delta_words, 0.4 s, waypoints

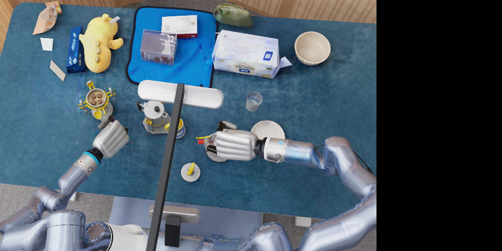R 110 1233 391, -3 93 37, -99 0 -10, 102, tips -21 68 139, -27 162 136, -27 82 75, -44 82 67, -61 88 57. L -242 1416 458, 3 98 19, 81 -13 58, 12, tips 28 97 107, 58 116 132, 54 83 87, 90 89 99, 80 91 59. Camera 1505, 0 95 32, 100 0 0

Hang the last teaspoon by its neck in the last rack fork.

R right 0 open 2t500501500i500499500 L left 1 down 14 away 5 tipaway 12 cw 3 tipleft 11 close 12t500500500m500500500
